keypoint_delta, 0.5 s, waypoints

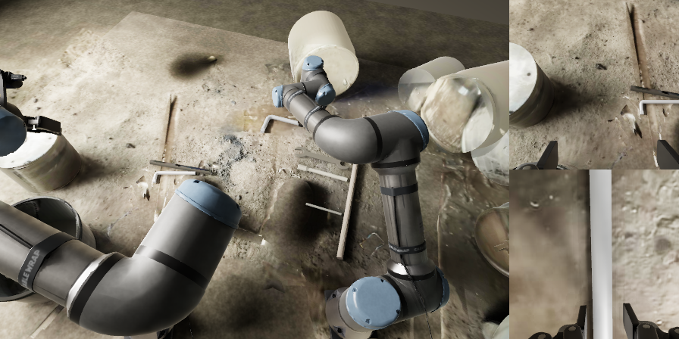R 230 969 924, 1 100 -1, -32 -1 -95, 36. L -536 561 493, -2 88 48, 100 2 1, 88. Camera 996, 1 83 56, 100 -1 0

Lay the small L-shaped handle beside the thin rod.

R366424439495500491506500508
